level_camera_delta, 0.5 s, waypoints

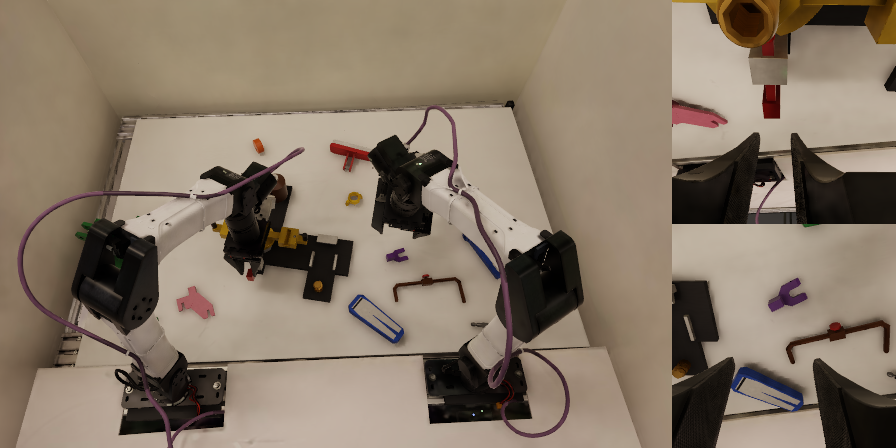R 125 799 455, 5 94 33, 99 0 -17, 63. L -197 859 393, 0 100 -3, 99 -1 -16, 25. Camera 945, -1 86 51, 100 1 0

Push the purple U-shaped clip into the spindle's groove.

R500500500500500500501 L498492503503500500500
